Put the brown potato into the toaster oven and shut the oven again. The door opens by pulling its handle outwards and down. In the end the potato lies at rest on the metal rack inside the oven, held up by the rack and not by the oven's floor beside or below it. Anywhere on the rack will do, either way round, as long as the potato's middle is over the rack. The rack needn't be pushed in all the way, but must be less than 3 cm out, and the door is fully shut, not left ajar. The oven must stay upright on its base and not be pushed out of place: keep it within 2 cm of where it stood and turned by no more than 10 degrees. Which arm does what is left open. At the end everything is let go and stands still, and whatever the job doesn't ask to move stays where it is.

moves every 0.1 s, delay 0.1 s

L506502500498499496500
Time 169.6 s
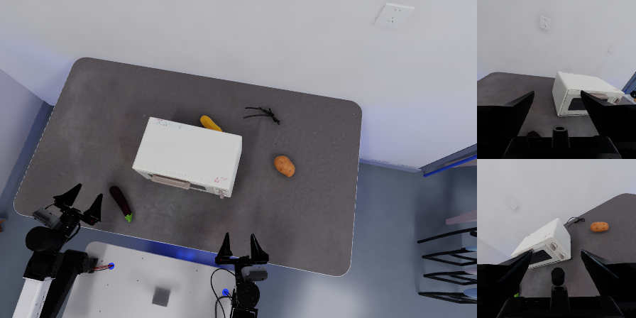C573 R503740260489519598583555498094 L382737294541511591590476463094

L513504500496499491500
L526510500492497481493
L535513500489495473493
L540514501487493468490
L540512502487491465494
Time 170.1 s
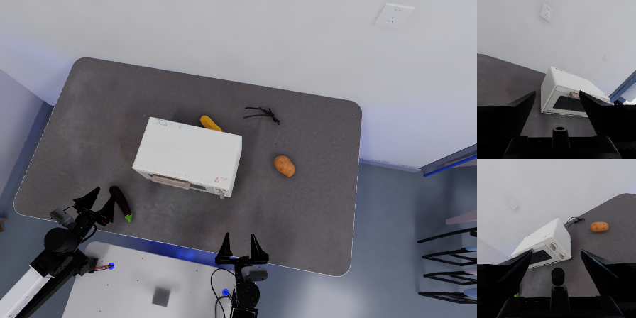C573 R503740260489519598583555498094 L396742293544513589581452466086

L541510501487491464491
L541509500488492463494
L542509500488492463491
L543510499487493462494
L543509500487494463490
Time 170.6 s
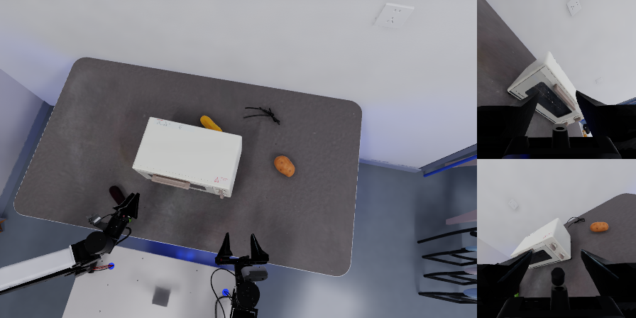C573 R503740260489519598583555498094 L419750292540511591549414489073

L543509501488494464493
L537507507490495471488
L531506512491496476492
L523503518494498485486
L517502522497499493490
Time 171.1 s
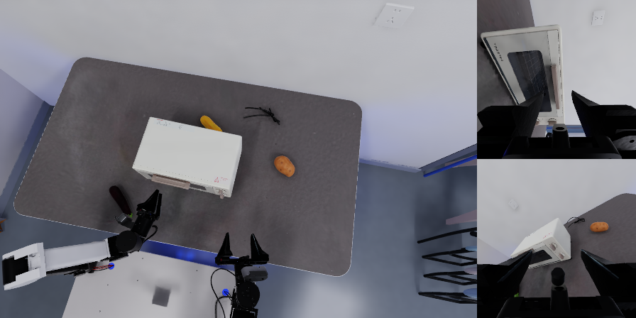C573 R503740260489519598583555498094 L438753295538508592506400506055

L511501519499500498491
L508502513
L505502506
L503502502
L502503500
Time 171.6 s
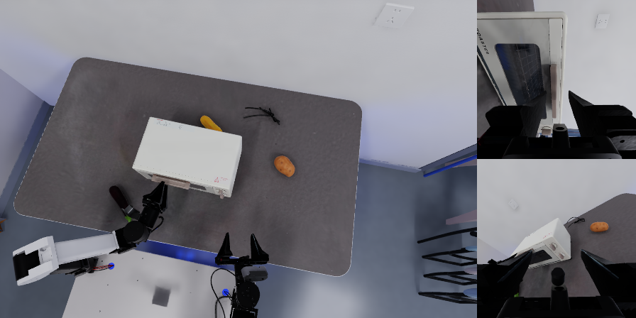C573 R503740260489519598583555498094 L441752302537507593500400508044

L501504500
L501504500
L501504500
L501503500
L501502500
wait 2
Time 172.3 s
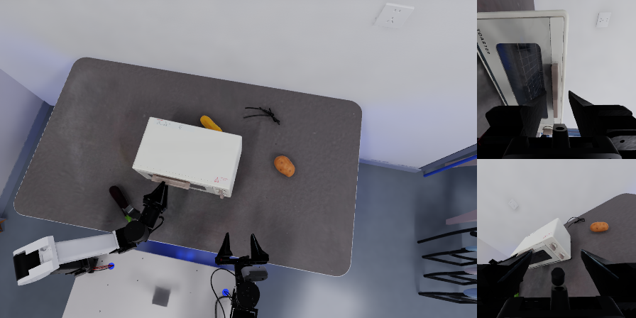C573 R503740260489519598583555498094 L442753302537508592501400508044

hold
hold
L502503507500500500489
L504506513500500500489
L503504510500500500467
L501500504500500499472
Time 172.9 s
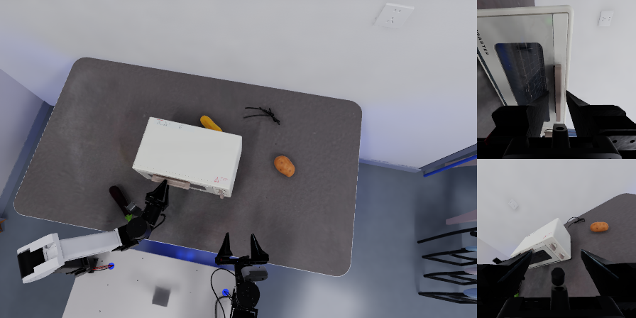C573 R503740260489519598583555498094 L442755305537509592502400509028

L500498500500500499485
L500501500500500501495
L500501500500500501495
L500501500500500501495
L499504496500500501504
L498506492
L496510484
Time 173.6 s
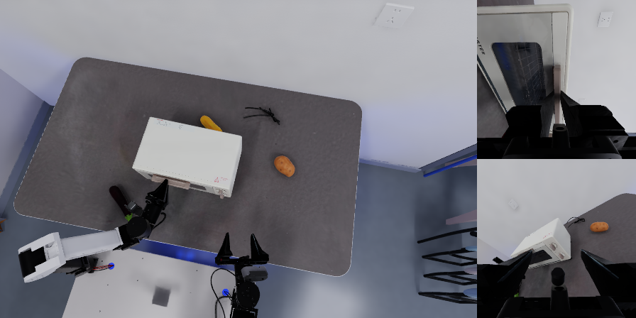C573 R503740260489519598583555498094 L443754305537508593501400508012

L495514476
L493518470499500501505
L492521466
L492524467498501501506
L492525469
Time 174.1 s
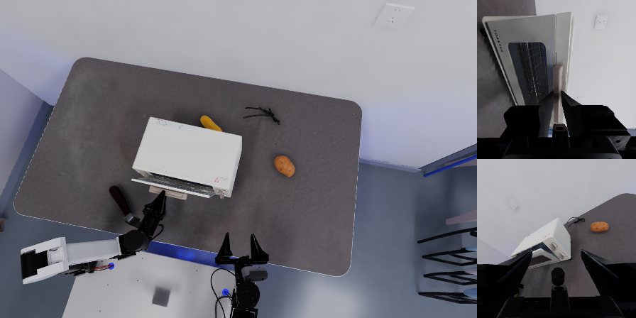C573 R503740260489519598583555498094 L440757294537505593500400506015

L493526472498501502507
L493527475498500503500
R504502504500499499500 L494526479498500503507
R507503507500497498500 L495524482498501503500
R515507516499492494500 L496522487499501503508
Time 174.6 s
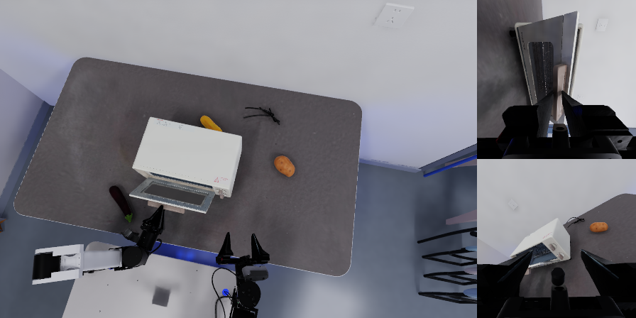C573 R505741261490519598583555498094 L438765283537506593498400507017

R520509524500487491500 L496520489499501503500
R528512531501483488500 L495510488499501503516
R531512535502481485500 L494500487499501503516
R535512537503481484500 L495493491500500501538
R536509537504481483500 L497492496501499499530
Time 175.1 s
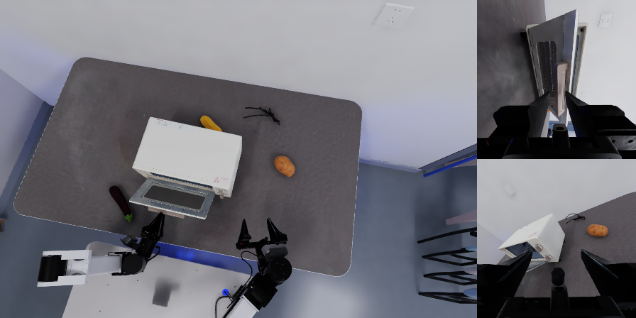C573 R517748272477525594587548508094 L437770277539508592503400508032

R537511537503482483500 L498493503498499500540
R537513537502482483500 L500490507495499501528
R536517536501482484500 L503495520490499502518
R536519535500482485500 L506502530486500504505
R535520534500483486500 L503515520484500504500
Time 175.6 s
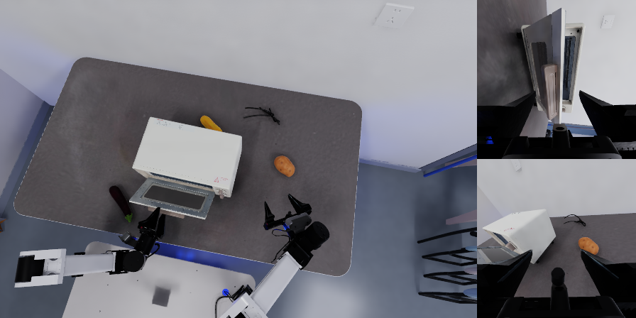C573 R538755292458533585590525535094 L437765281537515592503401515088

R535520533499483487500 L500524504483501504500
R534521533499482488500 L492530487485503513500
R534522532498482489500 L486528478488505520500
R527526528498485490500 L482526474491510527495
R520529524497487492500 L481524474492513530495
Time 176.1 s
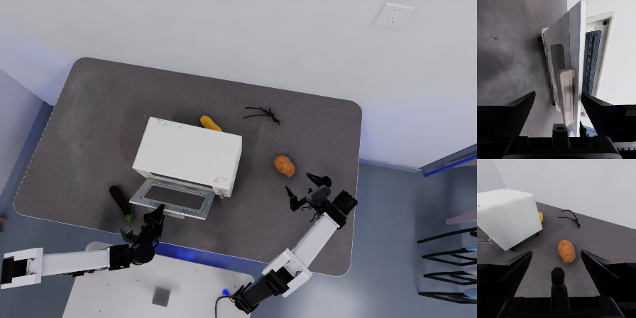C573 R557764309447544572582506557094 L435775279536542584524409535088

R511533520498490495500 L482524478494515531494
R505537516498493497500 L483523481496516530500
R500532510498496499500 L486503484502518528500
R497524507 L487483485506519527500
R497513503 L492482492506512516500
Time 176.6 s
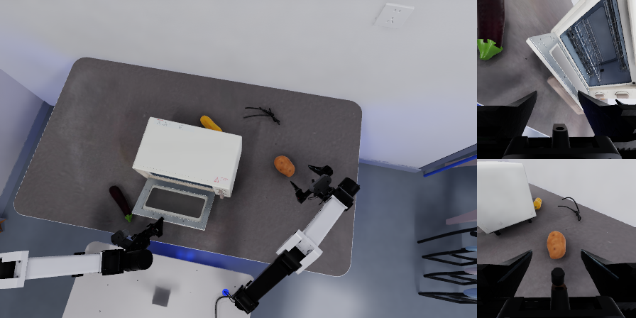C573 R562777317443550565575499566094 L427783269531562572569433528082

R498508501 L495493498503505508500
R498506499498500503500 L497499501
R498506499498500503500 L499498501
R497506499498500503500 L500497501
R498506499498500503500 L500497501
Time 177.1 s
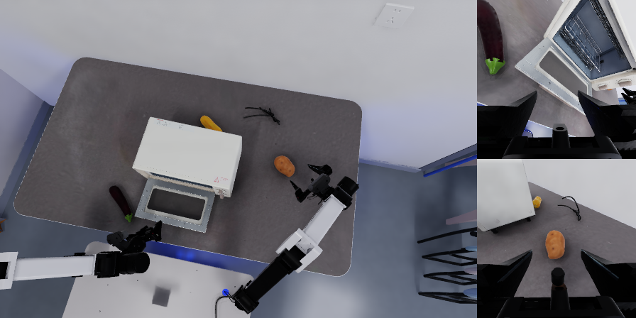C573 R563778318443550565574498567094 L425780267530564571578441520082

R498504499 L500498501
R498501500 L500498501
L500498501
hold
hold
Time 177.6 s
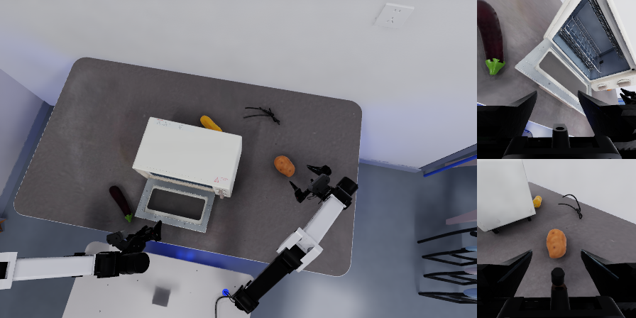C573 R562779318442550564575501567094 L425780268530563571578441520082

hold
hold
R497505505 L491496497503502504491
R494510510 L482493494506504509491
R489517516 L464495493512507519482
R487521520 L451499494516510527482
